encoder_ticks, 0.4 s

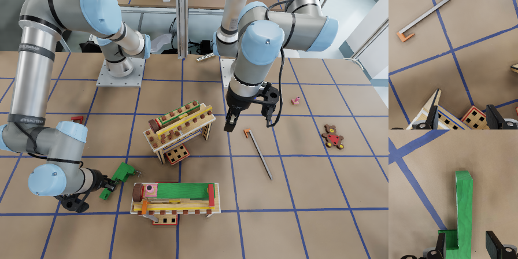R joints 84 -49 75 -102 -85 19, 676 -281 51, -24 10 -97, -41 -91 0, 50. L joints -97 -99 -88 -82 90 -78, 540 172 289, -1 0 -100, 94 -33 0, 59. Camera 869 24 809, -50 5 -87, 2 100 4
3009,1488,2896,889,1078,2259,50,941,922,1047,1111,3073,1165,59

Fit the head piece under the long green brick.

3010,1494,2910,873,1078,2260,50,941,922,1047,1111,3073,1165,58
